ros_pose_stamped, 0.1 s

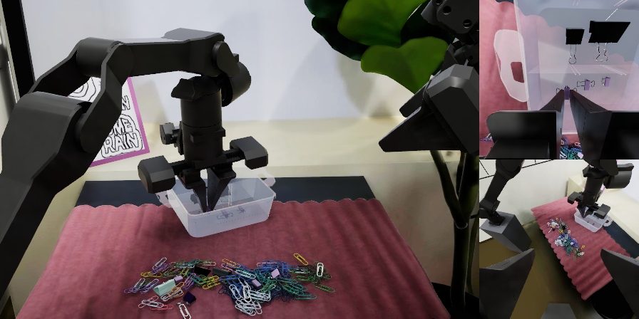R 136 -138 272, 42 61 -67, 82 -57 0, 86. L 396 32 37, 3 -2 -100, 29 -96 3, 5. Camera -287 76 462, 88 -12 -45, -14 -99 0
right_pose: {position: {x: 0.1361, y: -0.1385, z: 0.2716}, orientation: {x: -0.809, y: -0.423, z: -0.361, w: 0.190}}
right_gripper: {position: 0.0858}
left_pose: {position: {x: 0.3957, y: 0.0315, z: 0.0374}, orientation: {x: 0.989, y: 0.146, z: 0.015, w: 0.011}}
left_gripper: {position: 0.0052}

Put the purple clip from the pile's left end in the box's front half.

right_pose: {position: {x: 0.1360, y: -0.1384, z: 0.2716}, orientation: {x: -0.809, y: -0.423, z: -0.361, w: 0.190}}
right_gripper: {position: 0.0860}
left_pose: {position: {x: 0.3959, y: 0.0315, z: 0.0220}, orientation: {x: 0.990, y: 0.144, z: 0.006, w: 0.006}}
left_gripper: {position: 0.0000}
